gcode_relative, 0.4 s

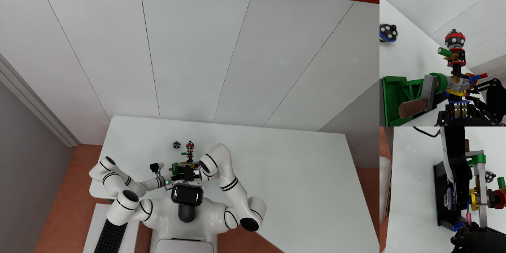R 312 -51 152, 41 8 -91, 90 12 42, 9. L 280 11 141, 47 -77 -43, -18 -56 81, 41. Camera -161 6 1423, 51 2 -86, 8 -100 3

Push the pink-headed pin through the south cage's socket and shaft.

T1 G91 G1 X-0.5 Y9.0 Z-2.5 A0.0 B0.0 C0.0 S0.0
T2 G91 G1 X0.0 Y0.0 Z0.0 A0.0 B0.0 C0.0 S0.0
